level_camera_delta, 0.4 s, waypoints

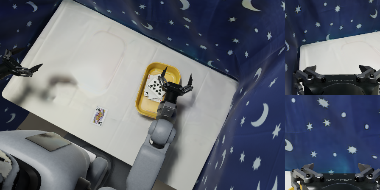R 159 994 312, 31 28 91, 95 1 -32, 102. L -449 966 363, 55 55 63, 74 2 -67, 102. Camera 1152, 0 98 20, 100 0 0

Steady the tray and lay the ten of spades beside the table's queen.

R495503496491493498467 L525504490501514500450
